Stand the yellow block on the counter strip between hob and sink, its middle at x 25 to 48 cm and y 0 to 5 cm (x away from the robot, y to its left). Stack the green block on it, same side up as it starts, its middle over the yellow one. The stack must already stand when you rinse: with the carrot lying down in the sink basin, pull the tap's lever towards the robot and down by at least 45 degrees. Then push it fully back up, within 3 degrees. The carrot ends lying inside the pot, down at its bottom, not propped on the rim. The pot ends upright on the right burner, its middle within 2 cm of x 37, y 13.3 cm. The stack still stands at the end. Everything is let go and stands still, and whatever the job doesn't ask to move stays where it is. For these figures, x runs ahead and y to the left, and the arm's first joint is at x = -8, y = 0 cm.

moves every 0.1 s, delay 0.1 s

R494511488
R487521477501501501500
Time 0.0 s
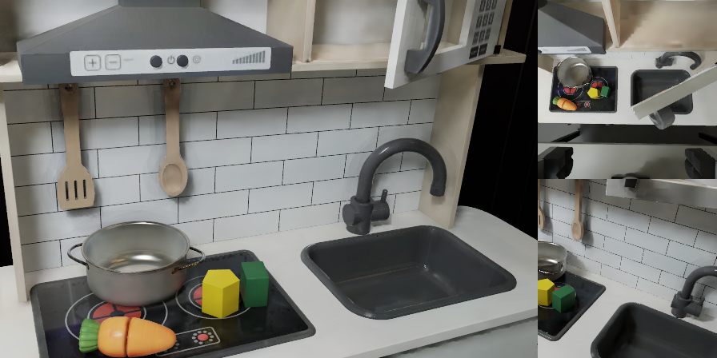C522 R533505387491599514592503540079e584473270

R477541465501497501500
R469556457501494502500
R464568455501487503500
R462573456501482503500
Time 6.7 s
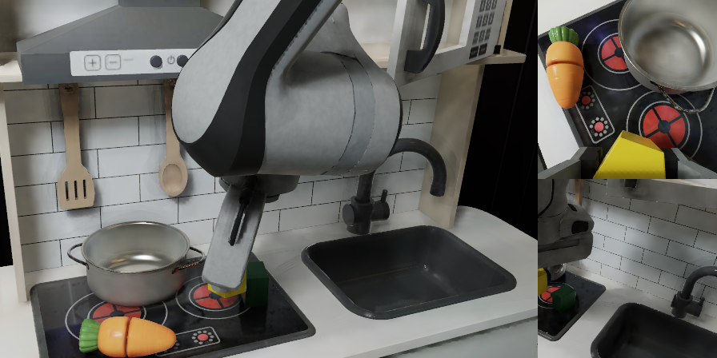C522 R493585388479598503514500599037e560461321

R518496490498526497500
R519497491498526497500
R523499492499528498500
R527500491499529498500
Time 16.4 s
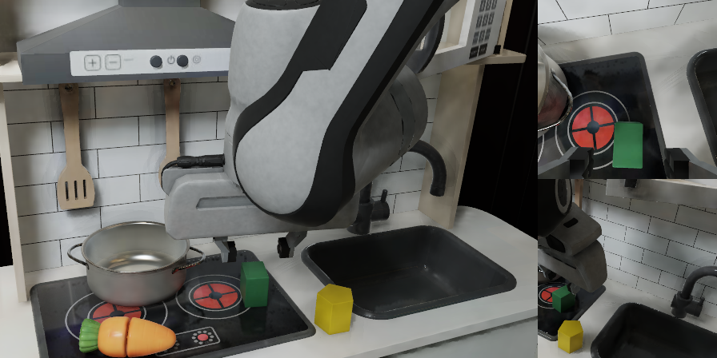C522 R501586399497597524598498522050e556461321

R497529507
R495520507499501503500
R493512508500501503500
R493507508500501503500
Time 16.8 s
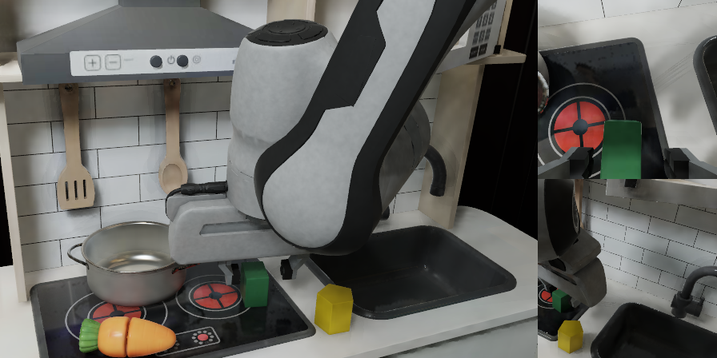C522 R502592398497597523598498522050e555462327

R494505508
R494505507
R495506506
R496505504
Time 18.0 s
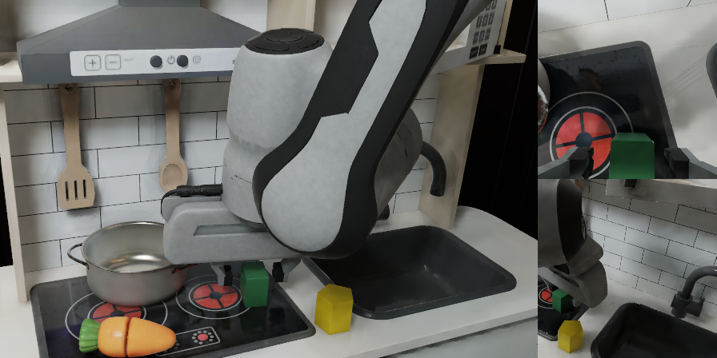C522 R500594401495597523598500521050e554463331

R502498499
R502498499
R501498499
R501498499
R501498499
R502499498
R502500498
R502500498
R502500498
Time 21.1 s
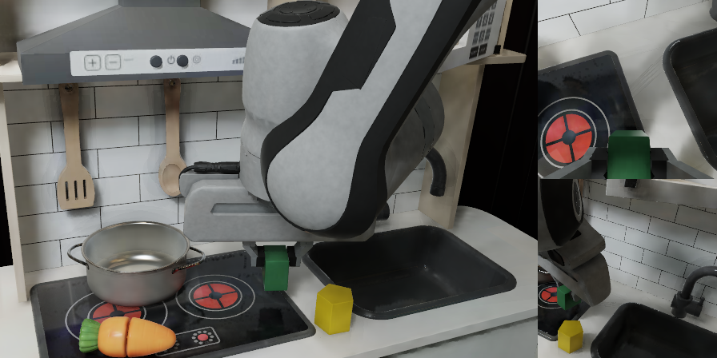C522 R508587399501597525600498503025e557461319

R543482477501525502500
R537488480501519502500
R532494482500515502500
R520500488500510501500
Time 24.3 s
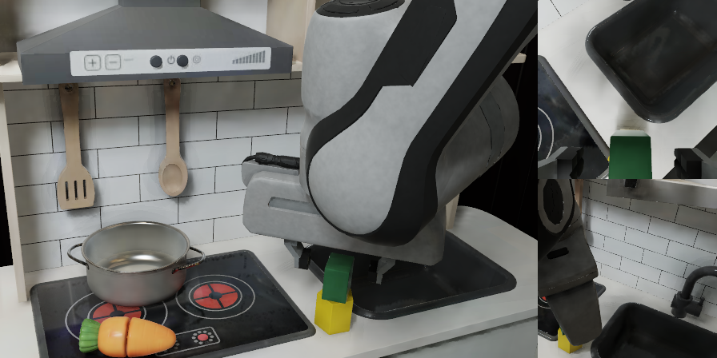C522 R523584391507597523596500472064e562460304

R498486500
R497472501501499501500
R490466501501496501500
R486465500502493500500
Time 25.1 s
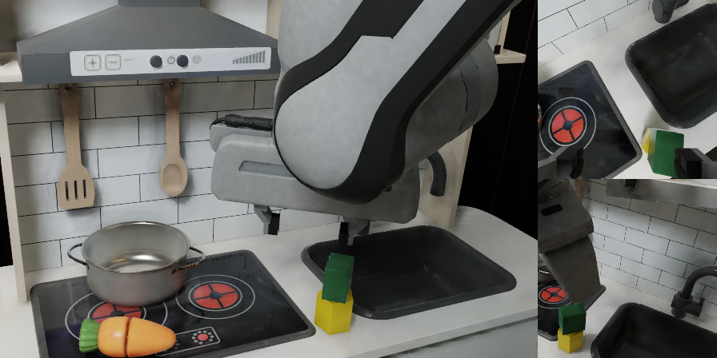C522 R512574392500596528600503491061e566461299

R430507502504464500487
R426513503504462500487
R423516503505462500487
R421518503505462500500
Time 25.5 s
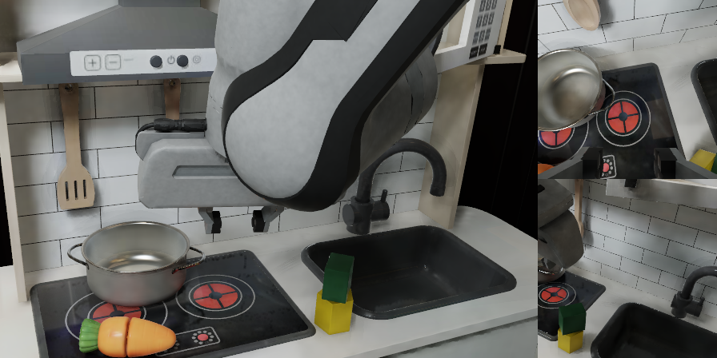C522 R492573391488594531596503527037e562460308

R422518503505463501500
R423518502506464501500
R433516503505470501500
R443514503505475501500
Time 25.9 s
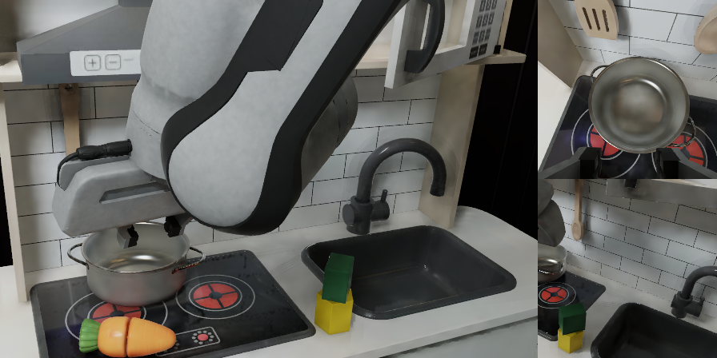C522 R470577391475592530579502561038e553462321

R463510503503484501500
R479506503502490500500
R490504503501495500500
R495501502
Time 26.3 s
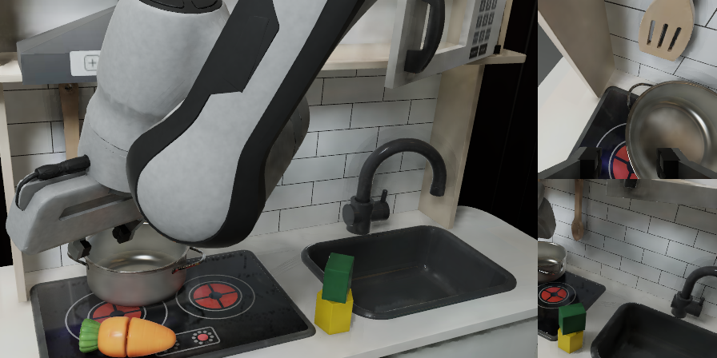C522 R459580391469591528568501573038e547464329

R497500501
R498500501
hold
hold
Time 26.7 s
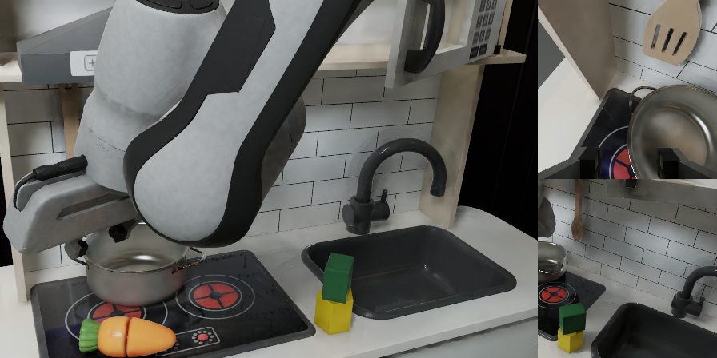C522 R459579391469591528567500574038e546464330

hold
hold
hold
hold
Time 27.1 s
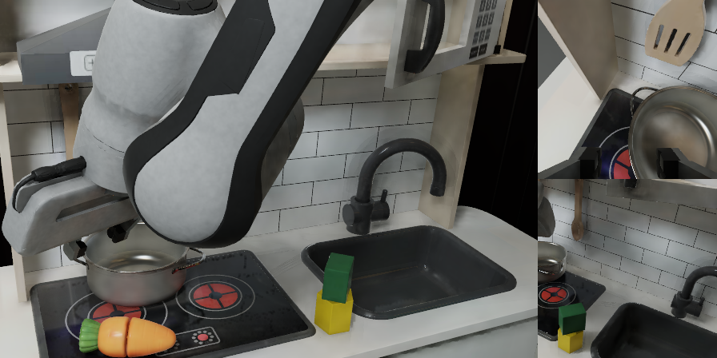C522 R458580391469591528567500575038e546465330

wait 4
R496511503
R493522506
R491529508
R490533510
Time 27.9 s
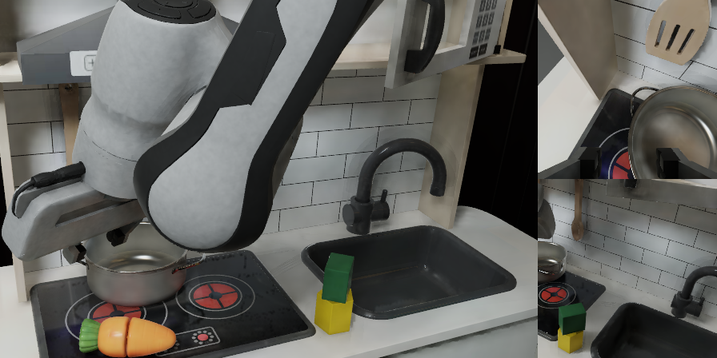C522 R458582392468590529566500575038e545466333

R491525507
R493515505
R495506504
R497500503
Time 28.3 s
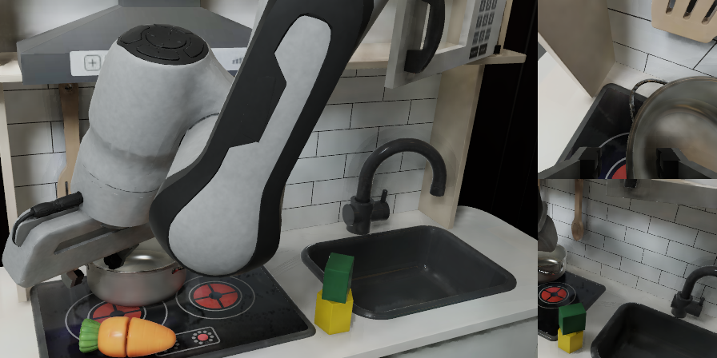C522 R456590393468591527567501575038e540469338

R498498502
R499498501
hold
hold
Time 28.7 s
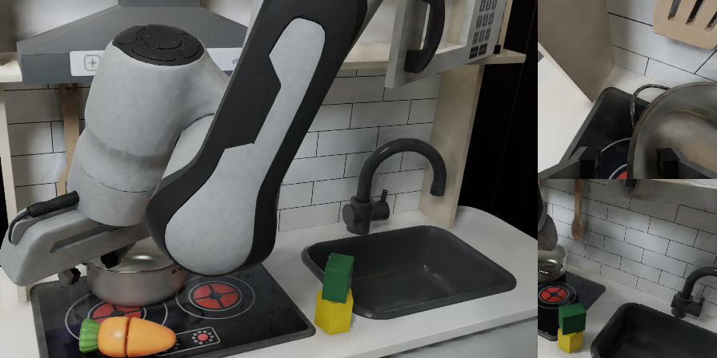C522 R455589394468591528567500574038e539469339

hold
hold
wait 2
R501500499500500500494
R501500499500500500494
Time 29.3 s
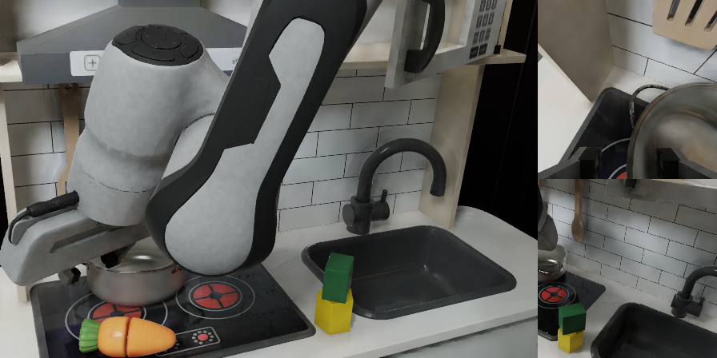C522 R455589394468591528567500574037e539469339

R501500499500500500487
R501500499500500500487
R501500499500500500494
R501500499500500500493
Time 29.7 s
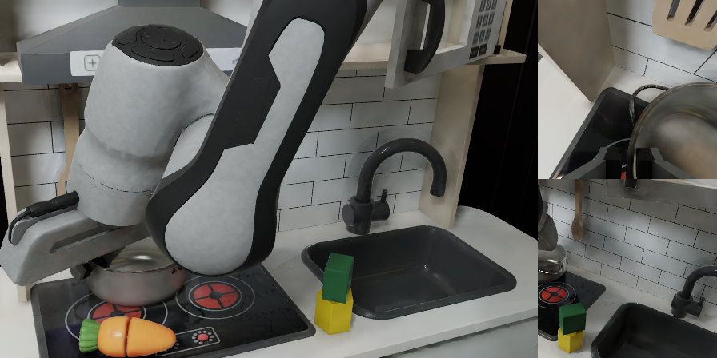C522 R455589394468591528567500574013e539469338

R501500499500500500490
R501500499500500500494
R501500499500500500495
R501500499500500500495
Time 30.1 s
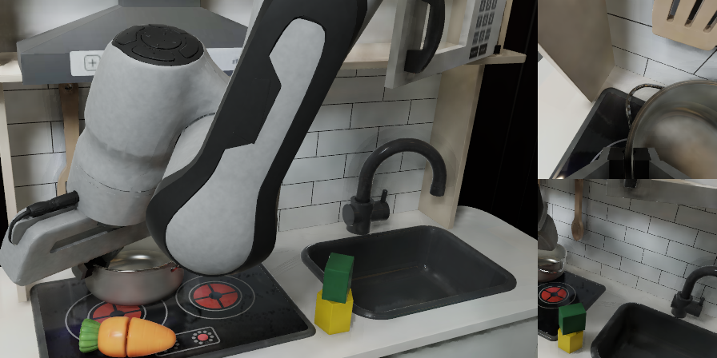C522 R455589394468591528567500574006e539469338

R501500499500500500495
R509497497500504500504
R516493494500508501500
R533491494500514501500
R547489494500518501500
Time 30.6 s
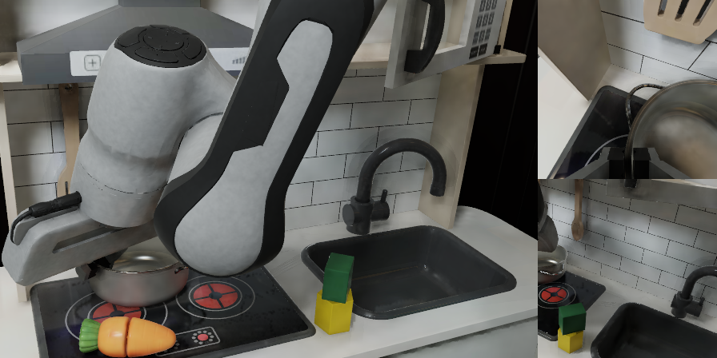C522 R458589394470591530570500571006e540469337

R551488496500518501500
R549487497500517501500
R540491497501512500500
R532495496501509499500
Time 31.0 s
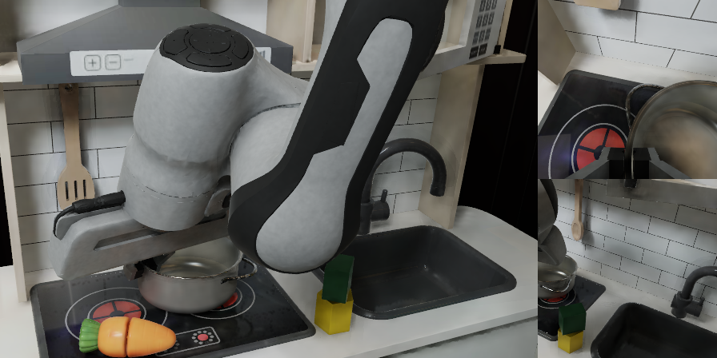C522 R471588393474591534581501559006e545466332

R518501498501506499500
R507505501500504498500
R501505503501502498500
R500504503
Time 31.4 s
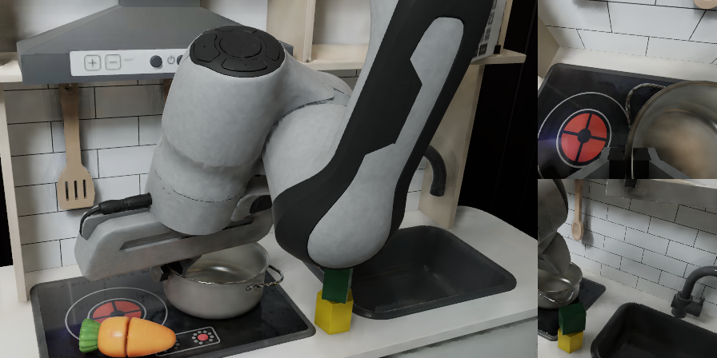C522 R477588392476590535584502554006e548464331

R500504504
R499503505
R499503505
R499503505
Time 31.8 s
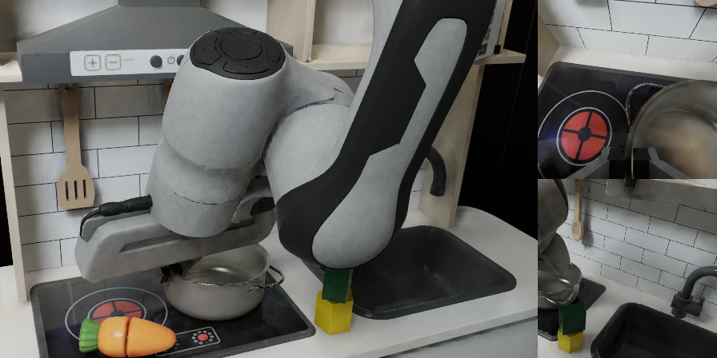C522 R477588392476590535584502554006e548464331

R499503505
R498502505
R498501504
R498501502
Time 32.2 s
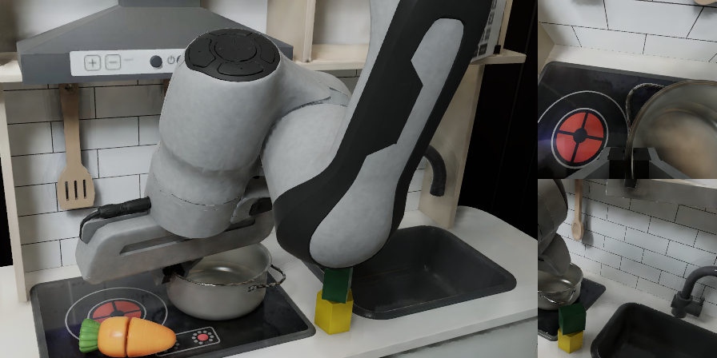C522 R477589393478591536585500553006e548465331

R498500501
hold
hold
hold
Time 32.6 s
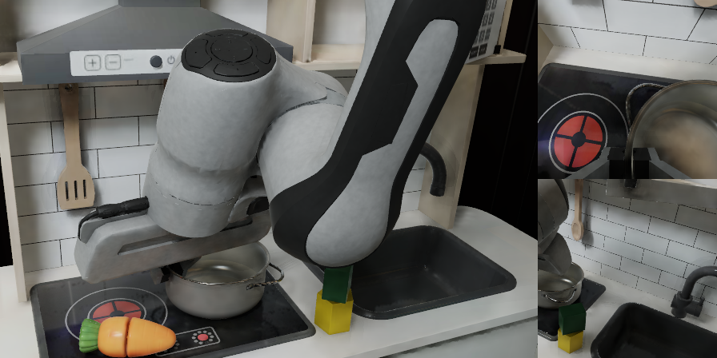C522 R477589393478591536585500553006e547465332

hold
R500500499499500500534
R500500499499500500534
R500500499499500500525
hold
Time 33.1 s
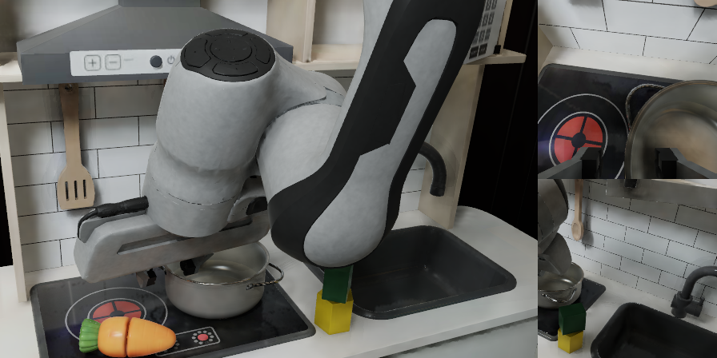C522 R477589393478591536585500553038e547465332

hold
hold
R502500499
R503500499
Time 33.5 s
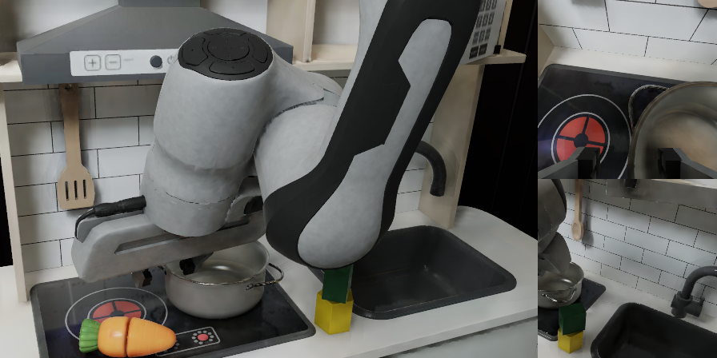C522 R476589393478591536585500553041e547465332

R503500499
R502500500
hold
hold
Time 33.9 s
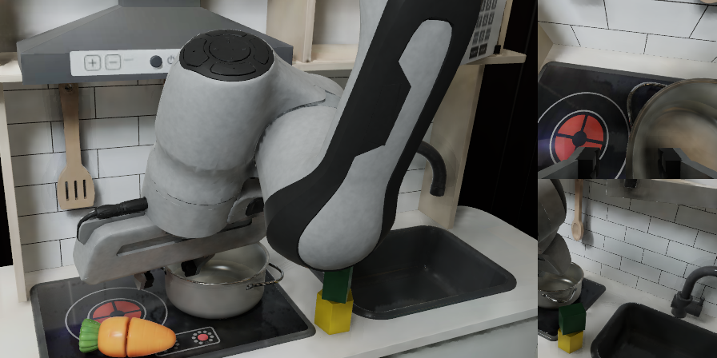C522 R477590393478591535585500553041e547465332

hold
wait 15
R503485494501500500500
R506471488502499500500
R505469483502494497500
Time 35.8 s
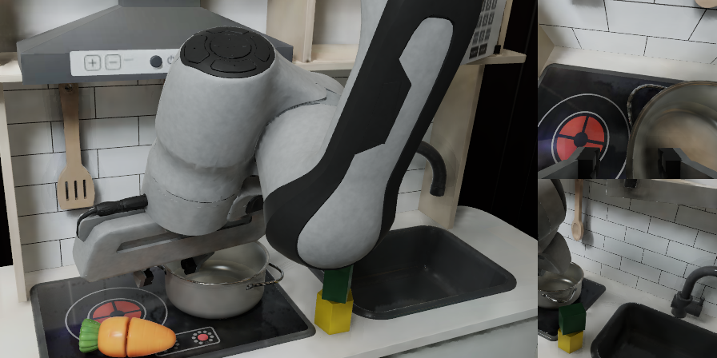C522 R476588393477591535585500553041e548464330

R506471480503490494500
R503481477504483491500
R499489475504479488500
R494498472505473485524
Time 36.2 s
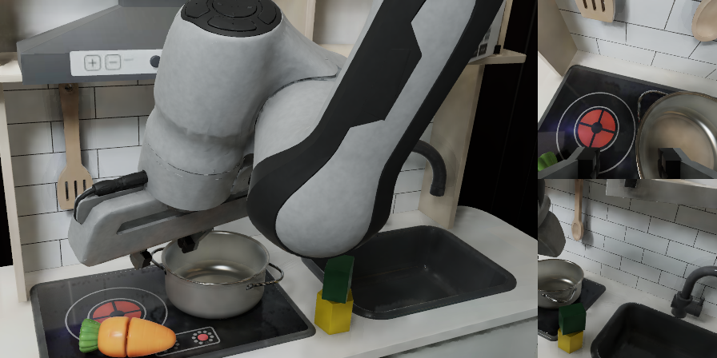C522 R476580388477590536578495563041e555462324

R490502470505468484524
R487507467505464483514
R485511466505462482500
R487512469504466484500
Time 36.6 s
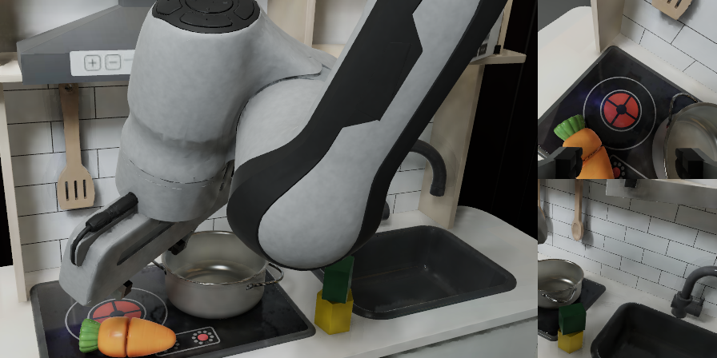C522 R473580380479592534551481584065e556461321

R488512473504471486500
R492510483502481490500
R495508491501490494500
R497507497500496496500
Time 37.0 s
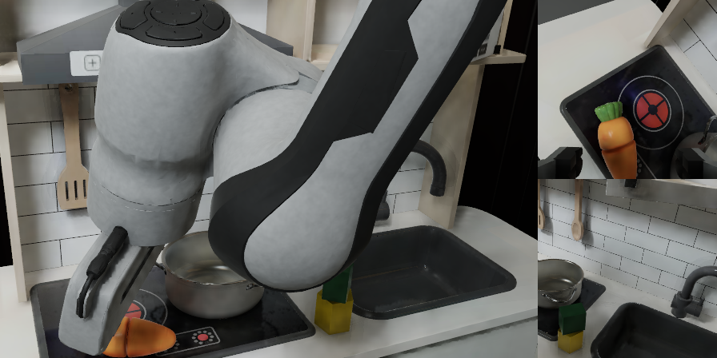C522 R470582372480593532523473593065e555461320

R498506500500498497500
R498506500
R498506500
R497505500
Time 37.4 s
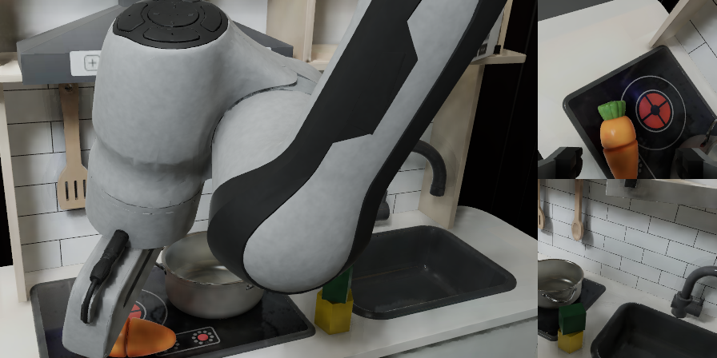C522 R470583372481593532520472594065e555461320

R496504500
R496501502
R497500503
R498499503
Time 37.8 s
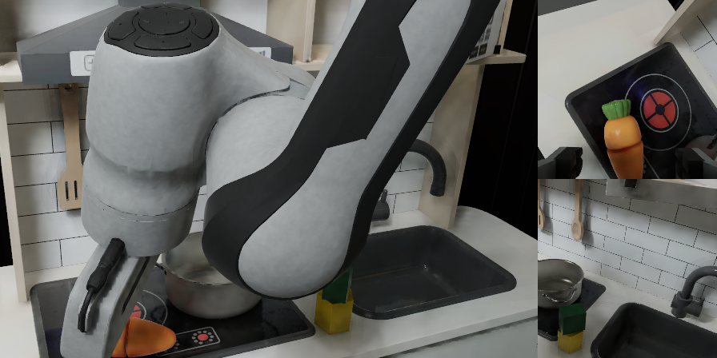C522 R470584371482593531519472594065e554461320

R499499502
hold
hold
hold
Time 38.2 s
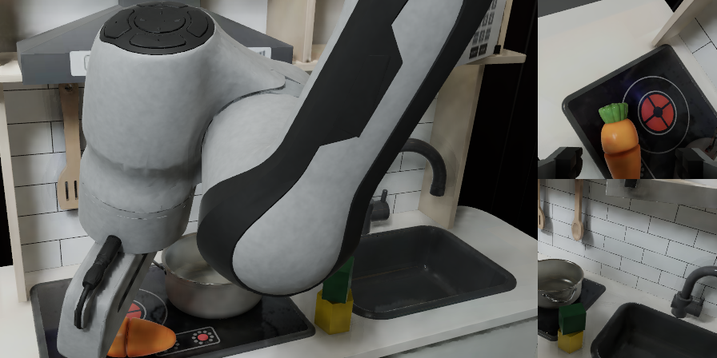C522 R469584372482593532520472594065e553461321

hold
R498513502500498500500
R496526504499495500500
R494535506499494501500
R492539508499495502500
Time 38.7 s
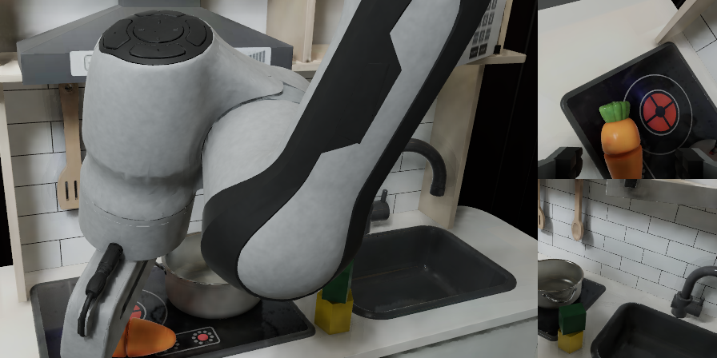C522 R469587372483593531517471594065e551462322

R493530508499497502500
R494519506
R494509503
R495502501499500503500
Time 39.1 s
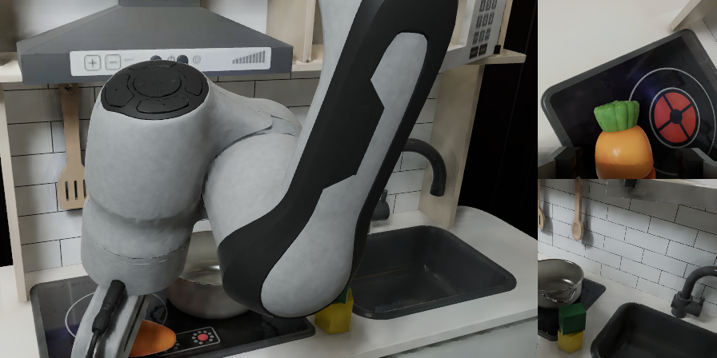C522 R469595374483594531514471595065e543465328

R497499500499500503500
R498499499499500503500
hold
hold
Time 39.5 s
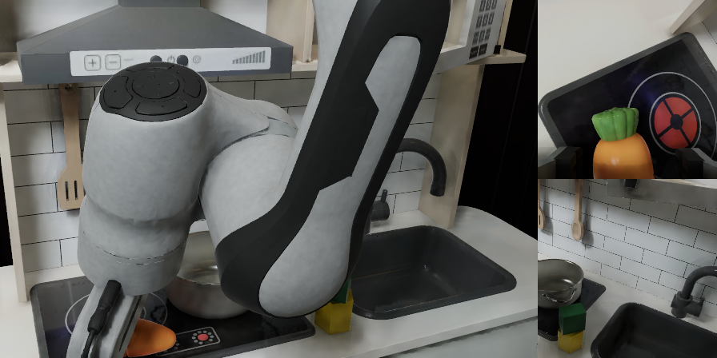C522 R468595374481593530514472595065e542465328

hold
hold
R500501498
hold
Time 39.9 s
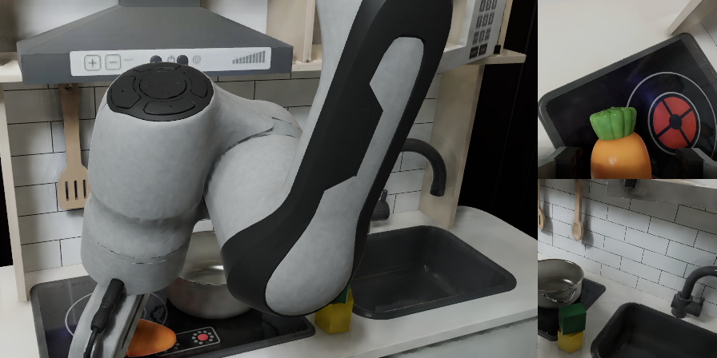C522 R468595374480593530515473595065e542465329

hold
hold
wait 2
R501500500500500500494
R501500500500500500494
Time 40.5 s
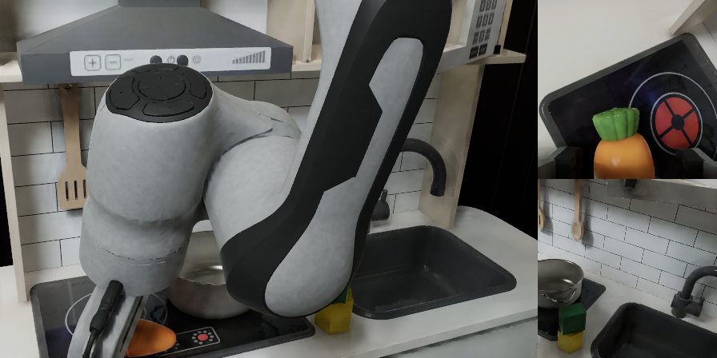C522 R467595374480593530515473595063e542466329

R501500500500500500487
R500500500500500500487
R500500500500500500487
R500500500500500500487
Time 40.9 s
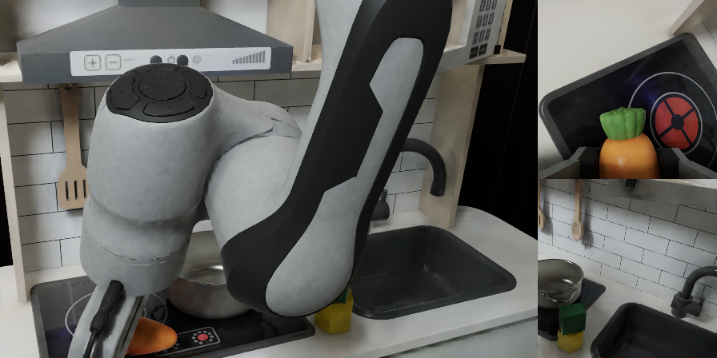C522 R468595374480593530515473595039e542466329

R500500500500500500487
R500500500500500500487
R500500500500500500487
R500500500500500500494
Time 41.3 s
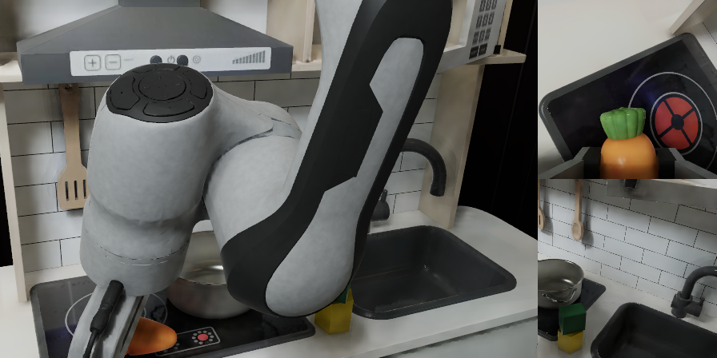C522 R468595374480593530515473595034e542466329

R500500500500500500494
R506487501500502503494
R512474503500505505504
R528458507500514511500
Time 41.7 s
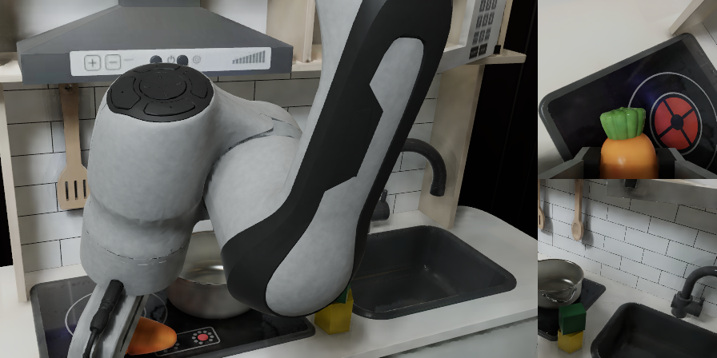C522 R468595374480593530515473595034e543465328

R543445510499521515500
R558444511498528519500
R567448511497531521500
R574457512497533522500
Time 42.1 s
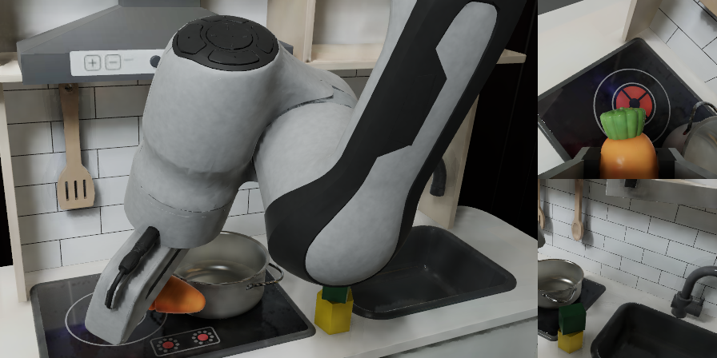C522 R477583380474590534538478590034e555462323

R578464514497533522500
R581470518498531521500
R582474521499529520500
R581480525500525517500
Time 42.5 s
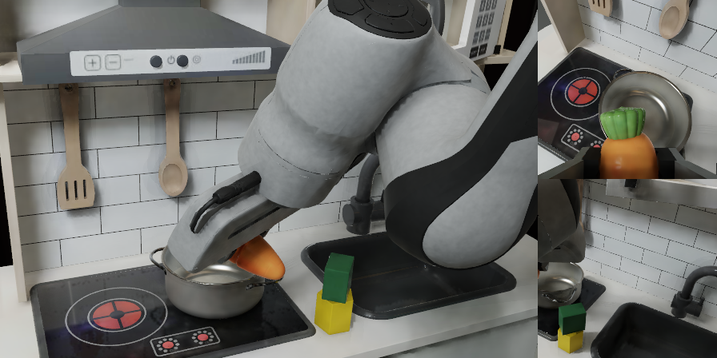C522 R498574387467585540568492573034e570460312

R580486529501523515500
R575497534500520511500e495500501
R571507539499517508500
R561522546496514502500
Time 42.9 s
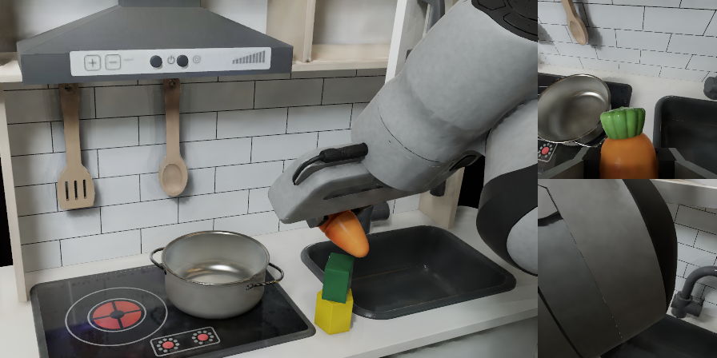C522 R522570397466580549585503553034e573460308

R552535553494511498500
R545546562492509495500
R542555568491507493500
R534563562490505492500
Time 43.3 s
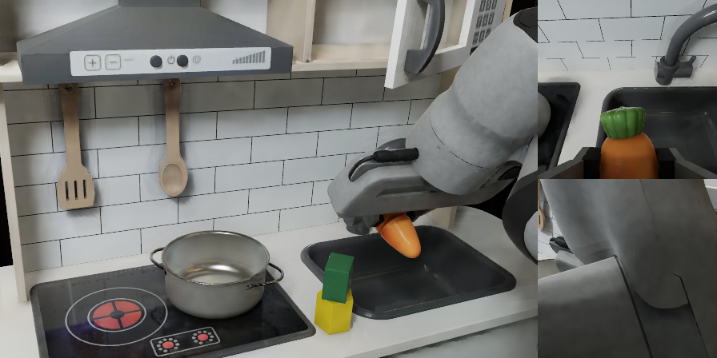C522 R539578410474583549592505540034e570461321

R526568555489504492500
R515570540489502492500
R508568529489501492500
R503555520491500493500
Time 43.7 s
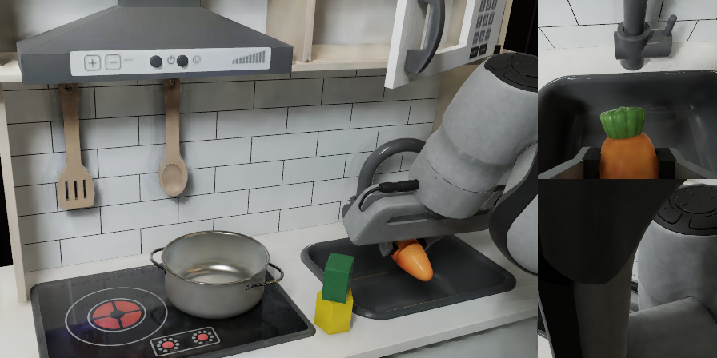C522 R548595422482590540593503535034e567467345

R500542515493500494500
R499529510495500496500
R500521507497501496500
R502512506498501497500
